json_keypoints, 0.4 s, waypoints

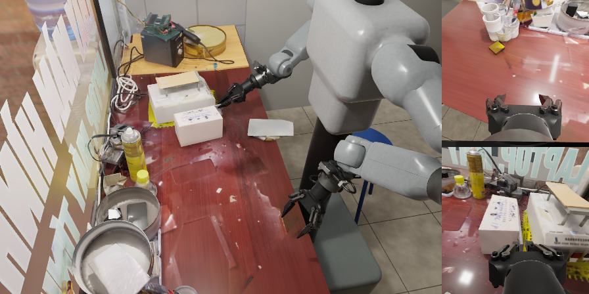R 326 -345 89, 83 2 -55, 12 -98 15, 16. L 227 289 108, 55 15 -82, 26 -96 -1, 81. Camera 538 817 1006, -13 -70 -70, -98 19 0
{"right": {"points": [226.6, -348.1, 155.4, 324.2, -327.3, 86.2, 328.8, -363.1, 91.5]}, "left": {"points": [160.9, 270.8, 206.0, 240.3, 240.4, 107.3, 213.7, 338.2, 107.8]}}

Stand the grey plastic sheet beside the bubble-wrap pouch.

{"right": {"points": [158.4, -344.6, 176.5, 257.5, -313.8, 111.9, 261.3, -360.2, 112.3]}, "left": {"points": [161.0, 270.9, 206.1, 240.2, 241.2, 107.4, 214.0, 337.7, 108.0]}}
